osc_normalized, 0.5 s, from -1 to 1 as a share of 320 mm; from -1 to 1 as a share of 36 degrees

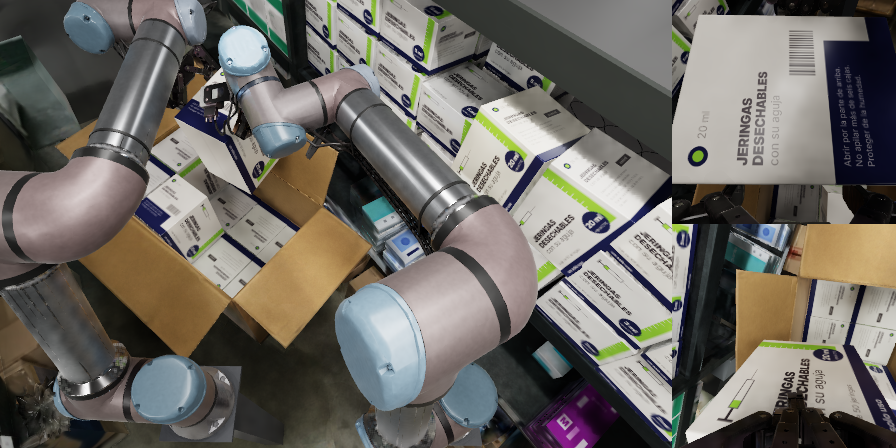R 539 152 343, 41 15 -90, -82 50 -29, 1. L 621 291 335, -7 -34 -94, -85 51 -12, 88. Camera -114 -37 990, 52 1 -85, 1 -100 0

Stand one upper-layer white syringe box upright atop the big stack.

[-0.017, -0.032, 0.080, -0.022, -0.040, 0.050, 1.00, -0.028, -0.025, 0.079, -0.026, -0.040, 0.045, -1.00]
